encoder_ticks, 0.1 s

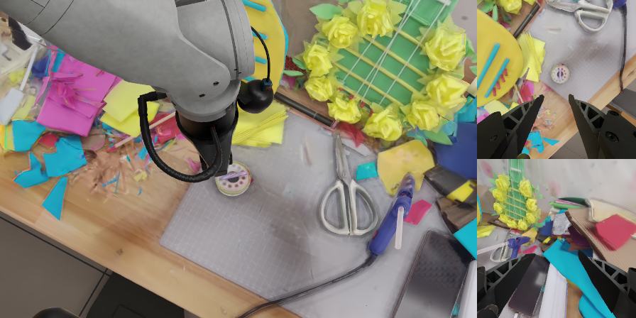R joints -119 -78 124 -134 -5 48 51, 358 -303 163, 77 21 -60, 28 -96 2, 82. L joints 145 62 -121 -114 -125 42 10, 344 137 126, 0 0 -100, -76 -65 0, 49. Camera 114 -21 811, 31 16 -94, 45 -89 0
689,1159,3461,529,1993,2596,2630,82,3701,2758,671,754,623,2528,2165,49

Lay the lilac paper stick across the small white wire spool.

done
